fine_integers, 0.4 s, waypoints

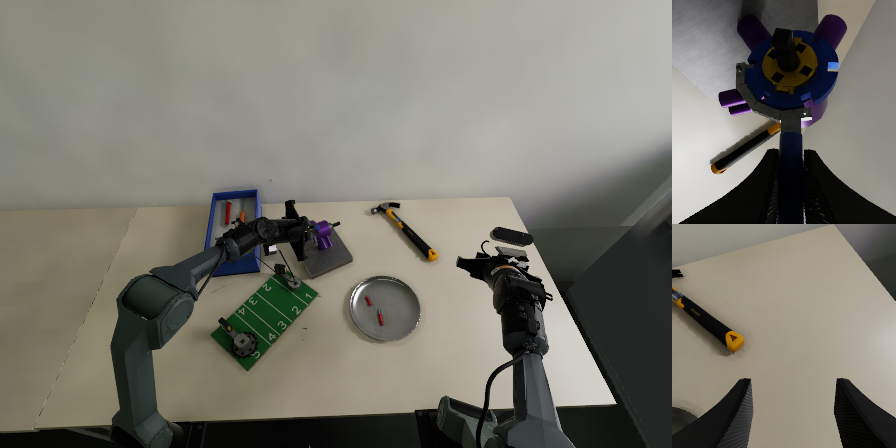R 288 -420 265, 71 -28 -65, -37 -93 -1, 47. L 473 -11 174, 53 -54 -65, 83 19 52, 13. Camera -111 -55 895, 64 -2 -77, -4 -100 0
28830,-41977,26537,26746,-5144,12323,4680,47326,-1119,17438,15967,16245,-189,1268

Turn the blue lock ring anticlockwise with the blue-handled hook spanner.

28830,-41979,26542,26735,-5161,12325,4652,46566,-1778,17372,15763,15930,705,0
